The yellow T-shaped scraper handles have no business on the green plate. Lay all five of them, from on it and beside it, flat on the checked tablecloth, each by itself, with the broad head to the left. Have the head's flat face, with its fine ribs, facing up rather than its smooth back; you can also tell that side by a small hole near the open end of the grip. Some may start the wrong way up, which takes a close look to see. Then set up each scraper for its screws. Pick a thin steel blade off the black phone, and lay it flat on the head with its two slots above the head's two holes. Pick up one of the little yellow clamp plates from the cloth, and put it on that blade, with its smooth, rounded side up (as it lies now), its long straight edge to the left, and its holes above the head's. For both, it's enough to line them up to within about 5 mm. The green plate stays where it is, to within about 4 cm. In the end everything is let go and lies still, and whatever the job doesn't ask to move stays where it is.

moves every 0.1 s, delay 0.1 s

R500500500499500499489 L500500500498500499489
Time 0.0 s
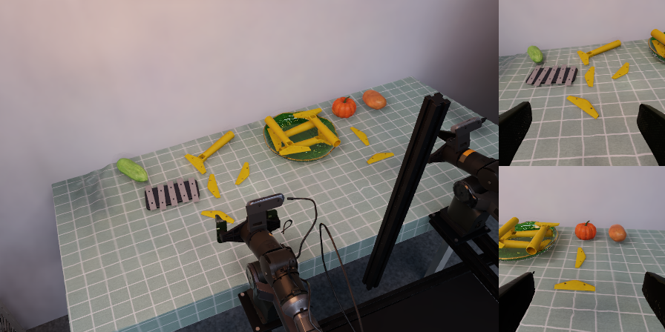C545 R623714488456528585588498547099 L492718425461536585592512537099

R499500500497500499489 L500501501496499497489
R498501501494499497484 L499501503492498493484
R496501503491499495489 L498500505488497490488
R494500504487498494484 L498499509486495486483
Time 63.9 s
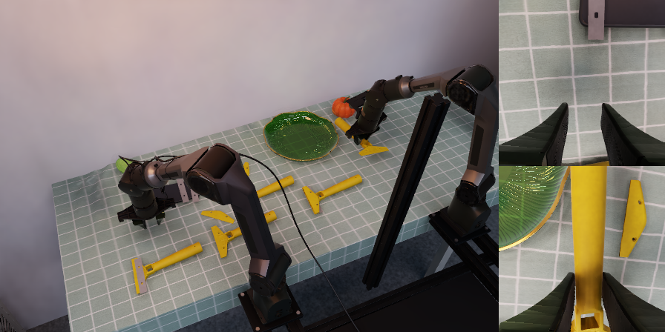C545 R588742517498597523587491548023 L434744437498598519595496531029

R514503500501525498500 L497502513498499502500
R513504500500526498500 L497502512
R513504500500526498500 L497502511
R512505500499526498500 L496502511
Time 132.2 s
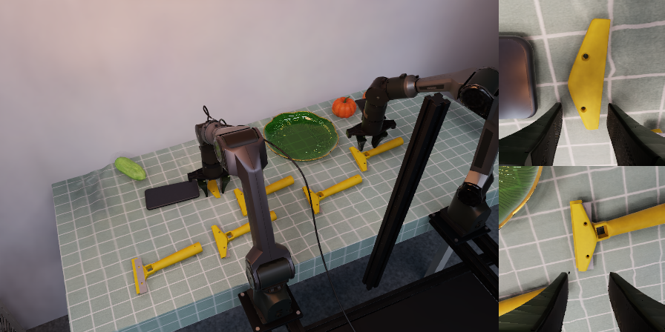C545 R588734502505599511597493522036 L473756474501600494597501526038

L501503499500501500492
L501502499500501500492
L500502499500500500492
L499502499500500500492
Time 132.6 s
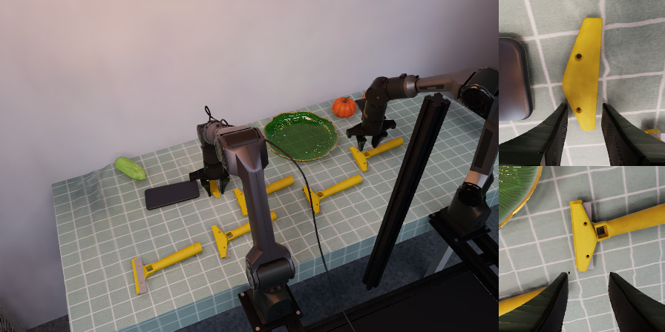C545 R588734502505599511597493522036 L474756474501600494597501524027

L499497499500498500492
L499492498500498500492
L496488494499491500492
L493485489499484500495
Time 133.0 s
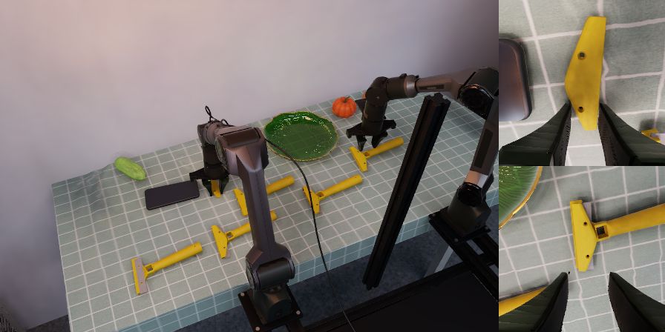C545 R588734502505599511597493522036 L474756474501600494597501526023

L488482482500478500506
L484481476499475501500
L481481470499474501500
L479482468499473500500
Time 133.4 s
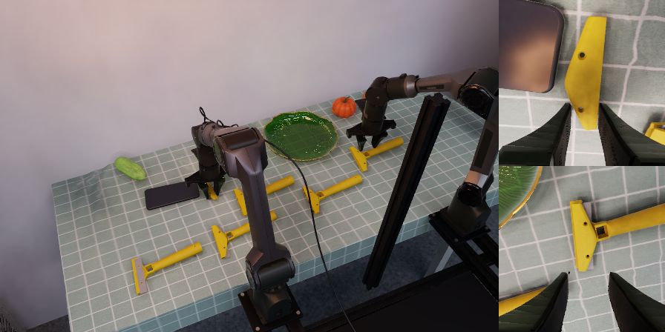C545 R588734501505599511597493522036 L470752467501600494587502549024

L478483466499473500500
L478484465499473500500
L479485466499474500500
L479486466499474500500
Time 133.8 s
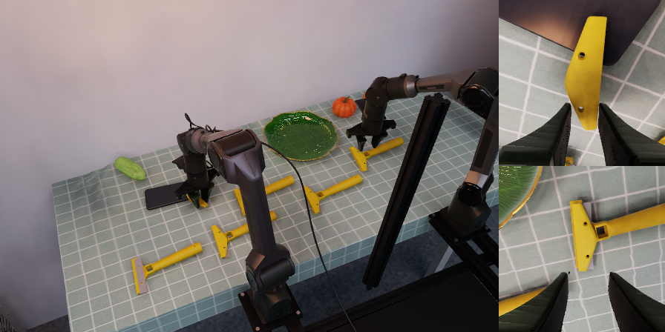C545 R588734501505599511597493522036 L463749456503600493569503572024

L480487468500474500500
L481487469499474500500
L483488471499474500500
L484488473499474500500
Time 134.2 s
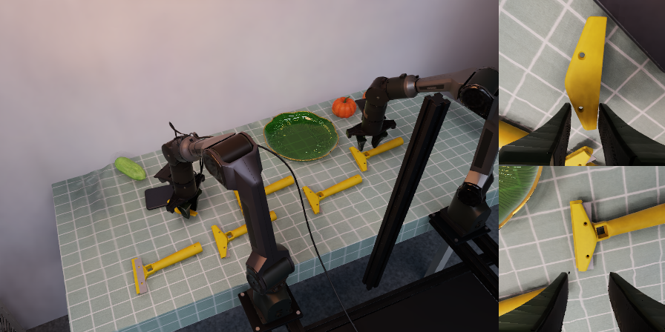C545 R588734501505599511597493522036 L457747447504600494549503587024

L485489474499474500500
L486489474499474500500
L487489476499474500500
L487490477499474500500
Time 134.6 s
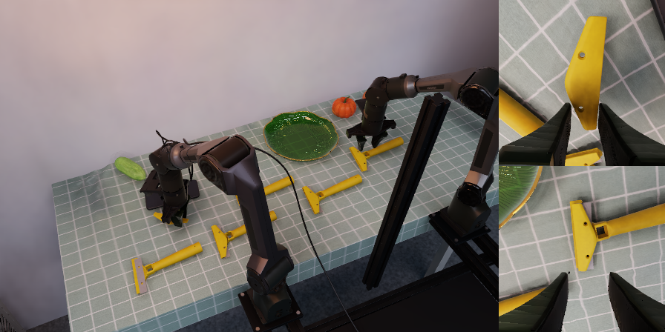C545 R588734501505599511597493522036 L452746439506600494522504597024

L488490478499474499500
L489491479499473499500
L490491480499473499500
L491491481500473499500
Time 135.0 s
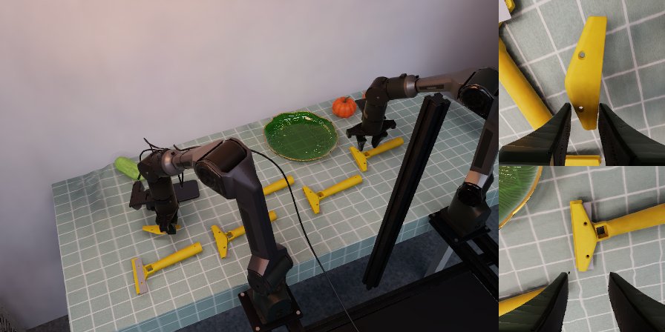C545 R588734501505599511597493522036 L447745431508600495490506599024

L491491483500474499500
L492491484500474499500
L493491486500473499500
L494491487500473499500
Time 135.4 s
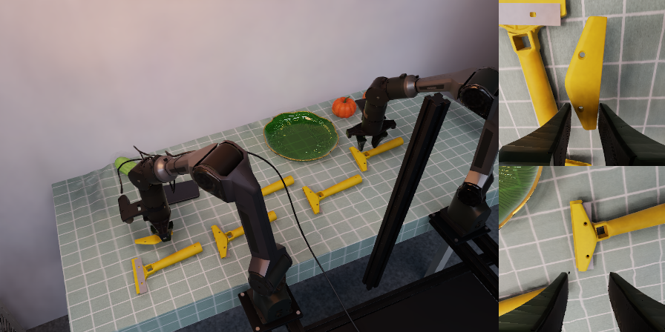C545 R588734501505599511597493522036 L444744426509600496466507594024

L494491488500473499500
L494491489501473498500
L494491489501472498500
L493491491501472499500
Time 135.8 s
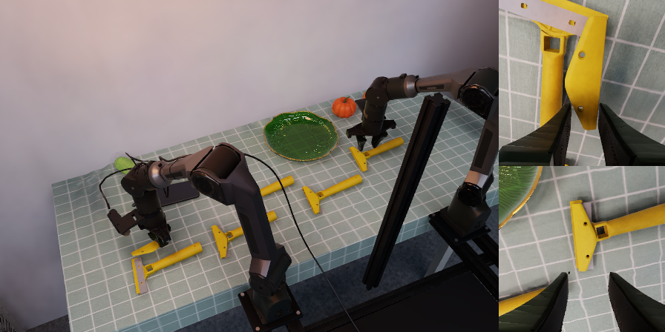C545 R588734501505599511597493522036 L442744421510599498441508580024

L493491492501473499500
L493491493501473499500
L493491493501473499500
L493492493501473500500
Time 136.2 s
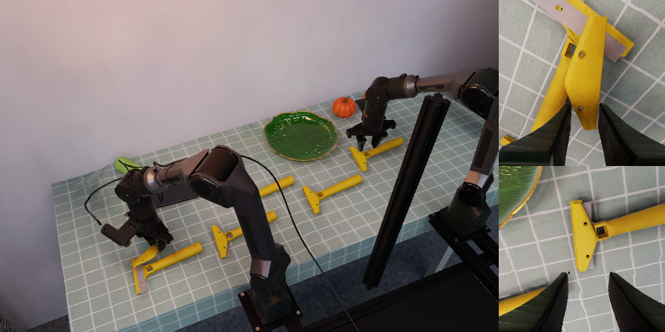C545 R588734501505599511597493522036 L440744417511599501418509557024

L493492494501473500500
L493492495501473500500
L493492495502472500500
L493492496502472500500
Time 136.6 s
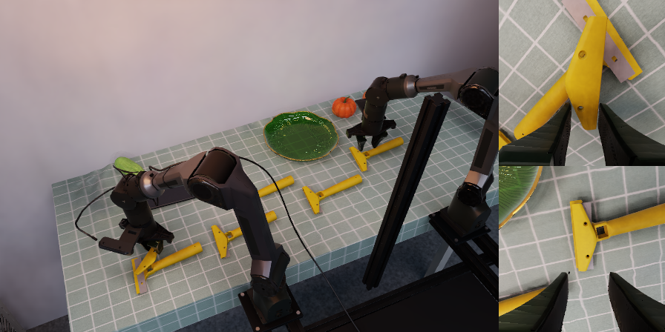C545 R588734501505599511597493522036 L439744415511599503405510531023

L493493496502473500500
L493493496502473500500
L493494496502473500500
L494494497502473501500
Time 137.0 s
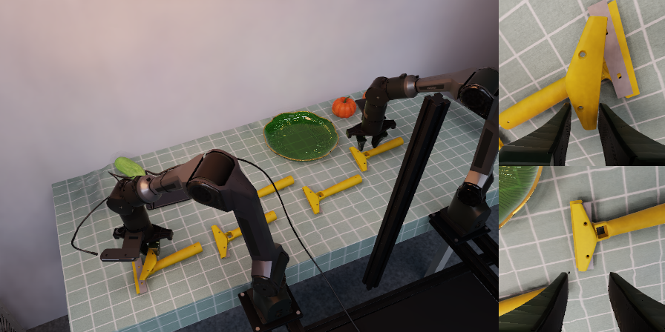C545 R588734501505599511597493522036 L438744413511599506401511506023

L495495497502474501500
L496495498501475500500
L497495499501480500500
L498495500501485500500
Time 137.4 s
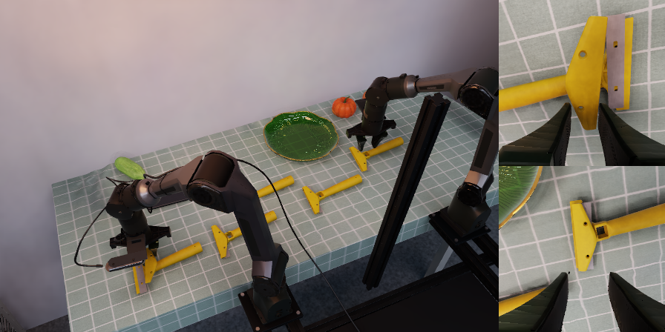C545 R588734501505599511597493522036 L436744412508599509403510480023

L499495501502491500500
L499494501502495501500
L499494501502497501500
L498493501
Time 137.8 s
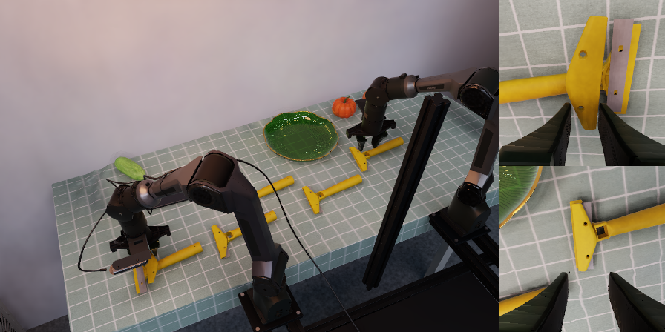C545 R588734501505599511597493522036 L436745412508599510405510472023

L498493501
L499494501
L499496501
L500497500
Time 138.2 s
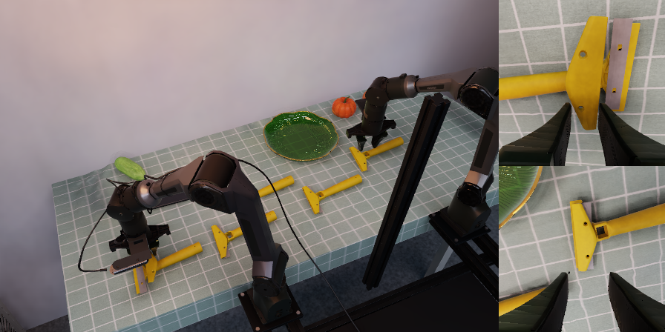C545 R588734501505599511597493522036 L436744412506599511405509470023

hold
hold
hold
hold
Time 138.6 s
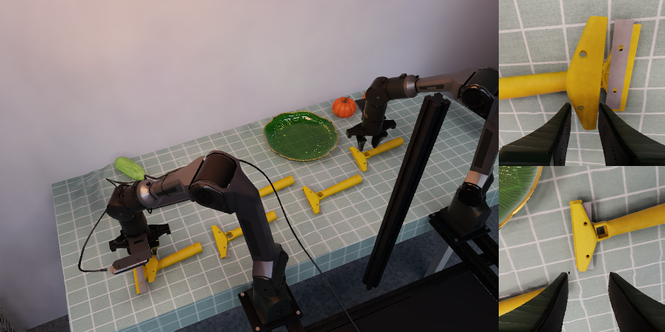C545 R588734501505599511597493522036 L436743412507599511405510470023

hold
hold
L494502499
L489504498
L481512496499500501500
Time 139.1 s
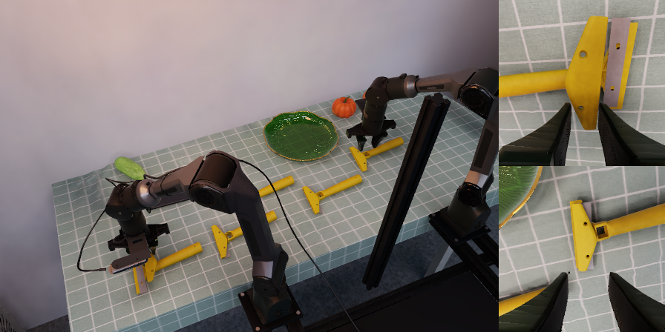C545 R588734501505599511597493522036 L435743412506599512405509469023

L476521494
L481523494
L486522495
L492517497
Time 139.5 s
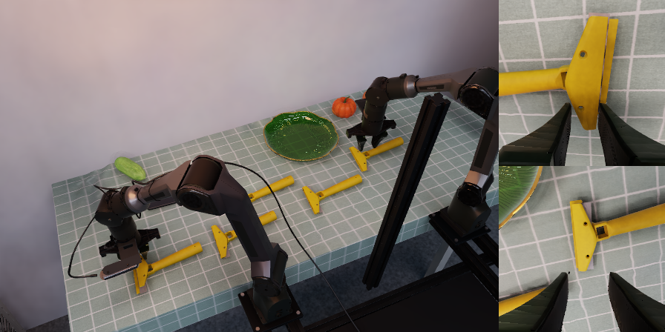C545 R588734501505599511597493522036 L429748410507599511406510468023

L495513498
L497509499
L498507499
L499506499
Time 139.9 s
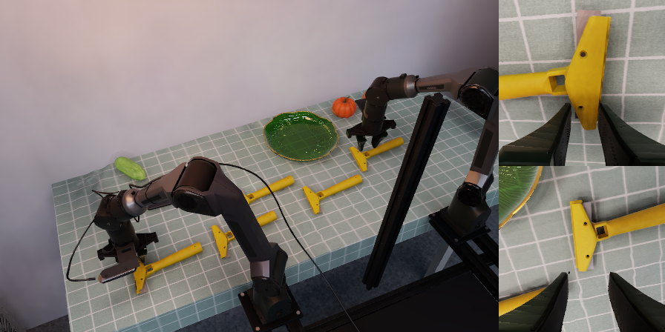C545 R588734501505599511597493522036 L428750410506599511406509468023

L499506499
L499506499
L500505499
L500503499500500500514
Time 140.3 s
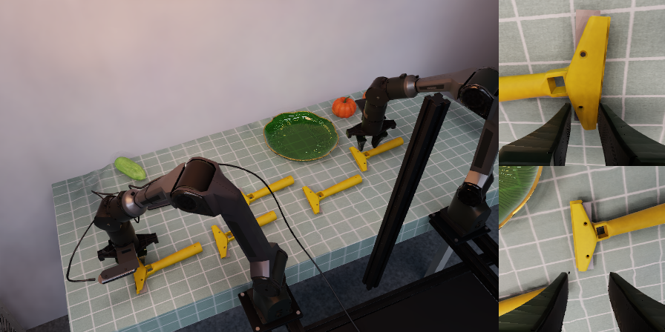C545 R588734501505599511597493522036 L427751410506599511405509469023

L500502499500500500512
L501501499500500500506
hold
L502501500
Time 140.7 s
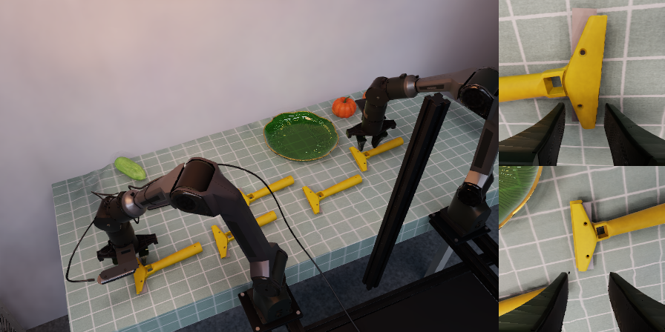C545 R588734501505599511597493522036 L427751410505599511405509469035

hold
hold
hold
L500494500
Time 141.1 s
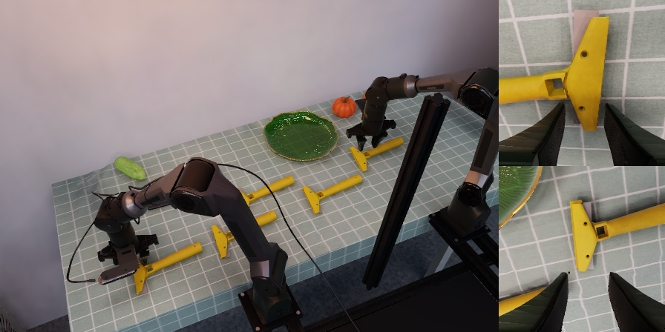C545 R588734501505599511597493522036 L427752410506599511405509469035

L500488500
L499478500502500506500
L498469500504500512500
L498460501505500515500
L497455502506499517500
